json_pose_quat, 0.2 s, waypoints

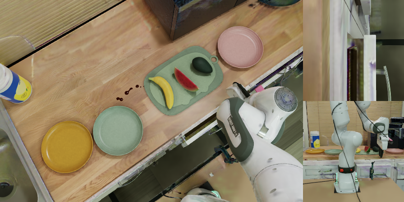R 227 -313 19, 15 -1 -99, -99 -1 -15, 35. Camera 244 83 991, 21 -15 -97, -57 -82 0
{"arm": {"position": [0.227, -0.313, 0.019], "rotation": [0.050, -0.707, 0.703, -0.055], "gripper": 0.035}}

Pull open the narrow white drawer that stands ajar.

{"arm": {"position": [0.229, -0.316, 0.017], "rotation": [0.050, -0.702, 0.708, -0.048], "gripper": 0.034}}
